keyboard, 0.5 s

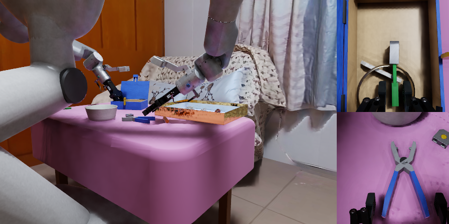R -65 136 814, -77 58 24, 30 0 96, 68. L -232 157 1146, 56 82 -11, -27 6 -96, 19. Camera 180, 0 17 98, 100 1 0

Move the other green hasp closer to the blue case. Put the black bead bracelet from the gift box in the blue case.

R> d23 r20 w10 k6 e20 l2 x34 L> a18 r42 w2 i1 e2
